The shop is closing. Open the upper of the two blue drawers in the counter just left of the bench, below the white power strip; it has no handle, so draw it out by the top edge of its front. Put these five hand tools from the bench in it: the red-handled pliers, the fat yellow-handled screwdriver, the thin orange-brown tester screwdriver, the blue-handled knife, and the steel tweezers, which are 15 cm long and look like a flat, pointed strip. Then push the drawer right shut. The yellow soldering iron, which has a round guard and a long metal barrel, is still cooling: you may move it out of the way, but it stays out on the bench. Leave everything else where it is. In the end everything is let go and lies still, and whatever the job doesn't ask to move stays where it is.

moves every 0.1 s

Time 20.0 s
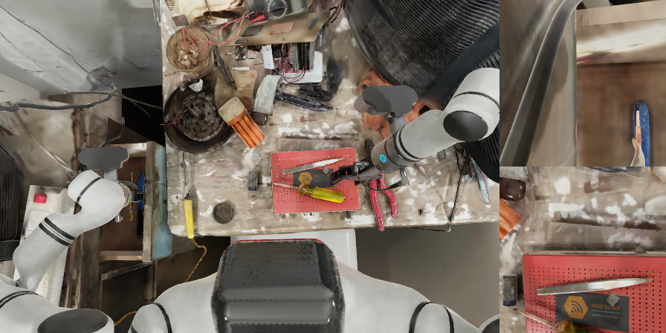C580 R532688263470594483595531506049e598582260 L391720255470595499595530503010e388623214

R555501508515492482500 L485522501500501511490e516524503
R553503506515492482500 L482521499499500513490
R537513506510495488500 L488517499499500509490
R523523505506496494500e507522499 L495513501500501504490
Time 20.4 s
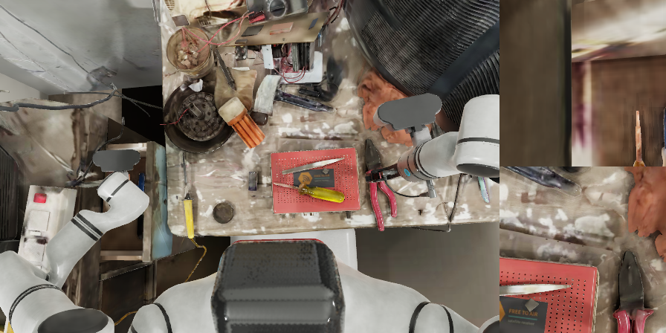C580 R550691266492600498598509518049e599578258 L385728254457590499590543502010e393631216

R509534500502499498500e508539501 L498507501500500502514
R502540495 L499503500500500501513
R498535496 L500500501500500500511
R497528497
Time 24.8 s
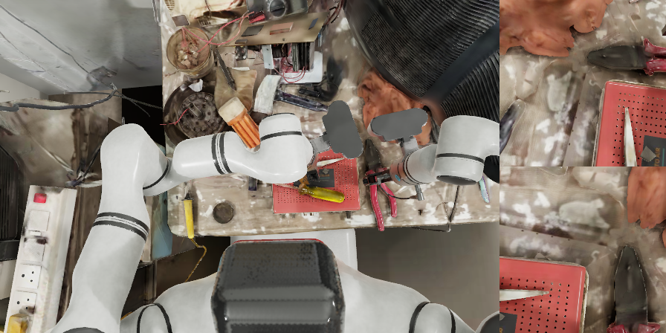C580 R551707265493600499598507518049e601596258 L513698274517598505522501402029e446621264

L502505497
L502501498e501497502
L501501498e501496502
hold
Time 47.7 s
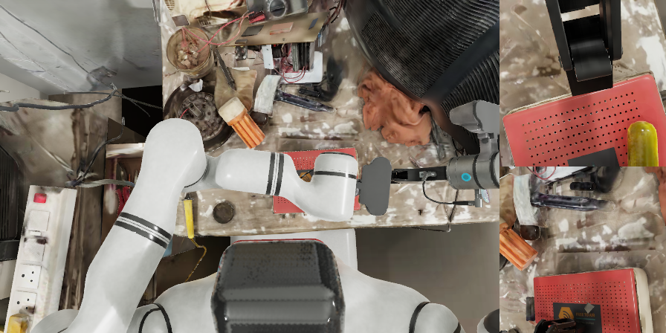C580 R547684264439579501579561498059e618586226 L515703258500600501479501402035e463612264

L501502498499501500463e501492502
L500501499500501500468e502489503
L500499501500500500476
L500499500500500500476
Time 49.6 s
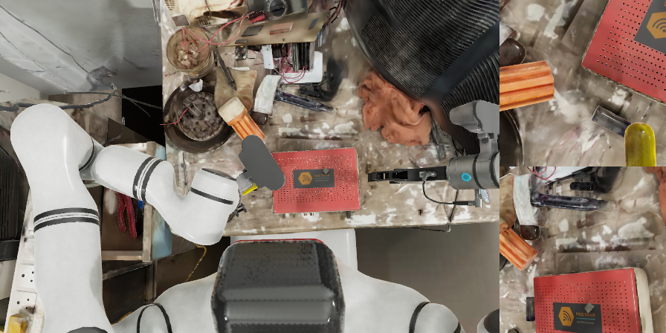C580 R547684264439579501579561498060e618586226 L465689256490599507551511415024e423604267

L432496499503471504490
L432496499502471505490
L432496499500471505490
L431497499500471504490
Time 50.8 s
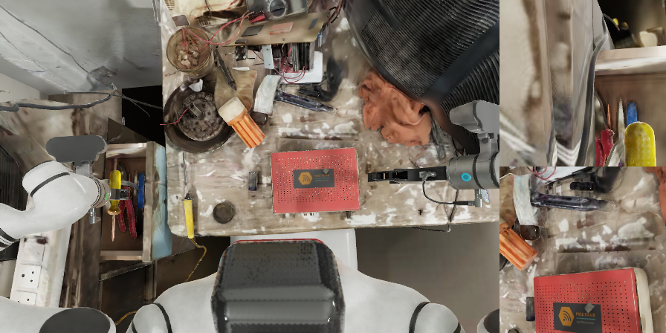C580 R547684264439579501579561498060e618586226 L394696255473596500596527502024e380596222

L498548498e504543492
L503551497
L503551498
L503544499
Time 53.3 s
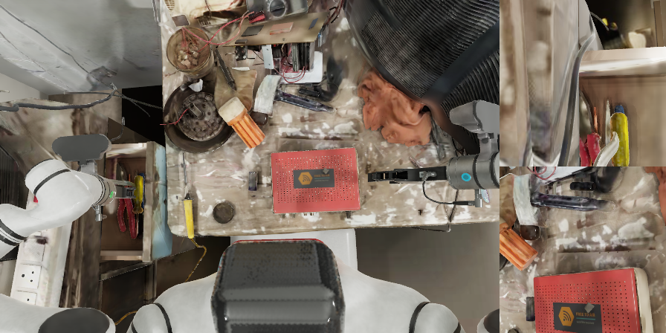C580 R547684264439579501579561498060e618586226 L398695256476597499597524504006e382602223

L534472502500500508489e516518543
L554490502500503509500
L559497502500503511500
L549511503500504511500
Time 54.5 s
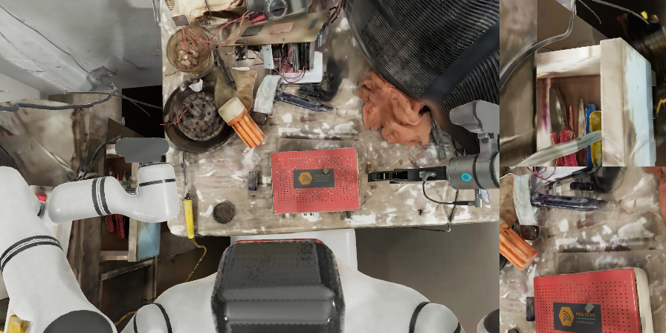C580 R547684264439579501579561498060e618586226 L406703256452587499587548501000e397614246

L451497498
L465497499
L475497499
L483498499
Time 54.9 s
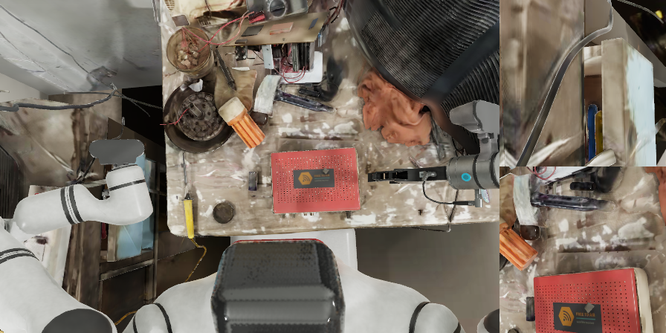C580 R547684264439579501579561498060e618586226 L394703256451587500587549502000e390608240

L484498499
L488498499
L492498499
L495499500
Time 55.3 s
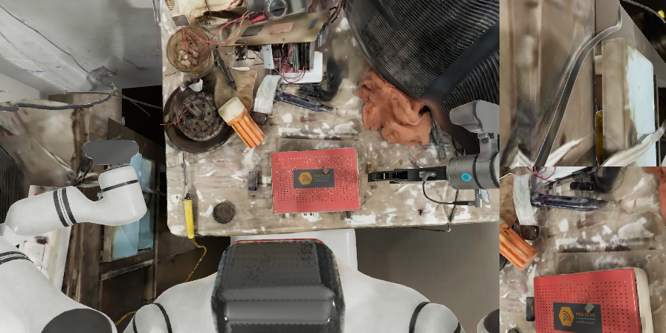C580 R547684264439579501579561498060e618586226 L392703256451587500587549502000e389607239

L495499500
L495498500
L495498499
L495498499
L495498500
L495498500
L495498499
L502492500500499501514
L509487500500499501512
L520481502500500501529
L528477501500501500521
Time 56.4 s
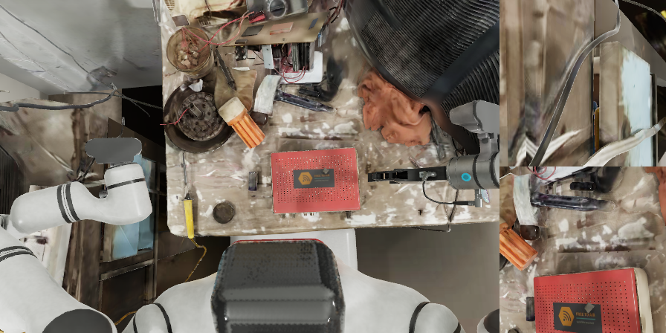C580 R547684264439579501579561498060e618586226 L397697255450586499586550503024e391607242

L526482502500501499521
L517487501499501500511
L508494501500501500506
L504498501
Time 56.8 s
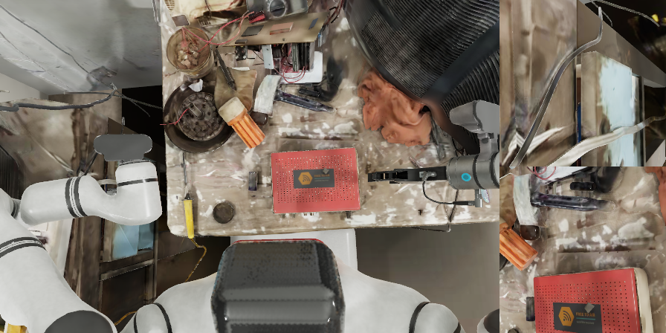C580 R547684264439579501579561498060e618586226 L403692256450587499587550502039e395607247

hold
hold
hold
hold
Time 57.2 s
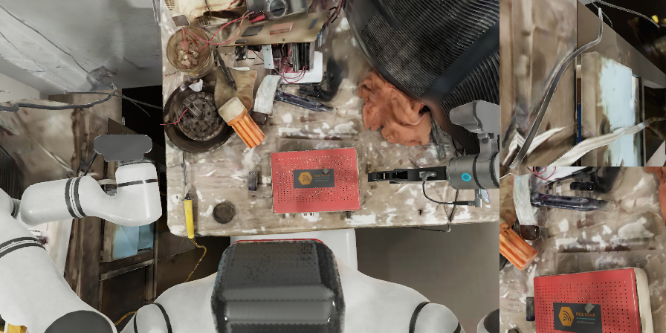C580 R547684264439579501579561498060e618586226 L403692256450587500587550502039e395607247

hold
hold
hold
hold
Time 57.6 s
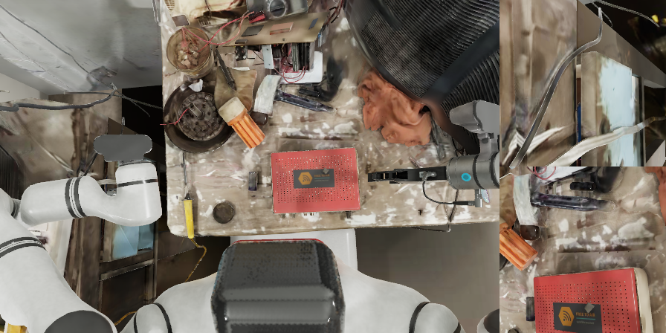C580 R547684264439579501579561498060e618586226 L403692256450587499587550502039e395607247

hold
hold
hold
hold
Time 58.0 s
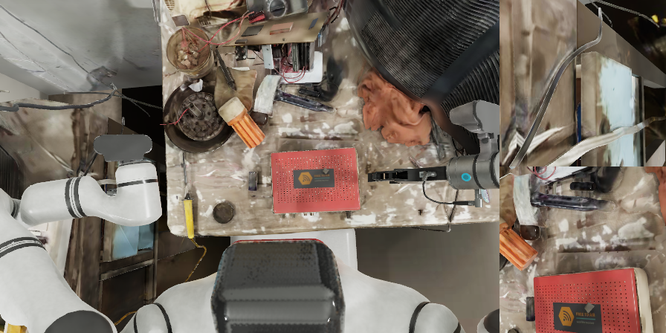C580 R547684264439579501579561498060e618586226 L403692256450587500587550502039e395607247

done
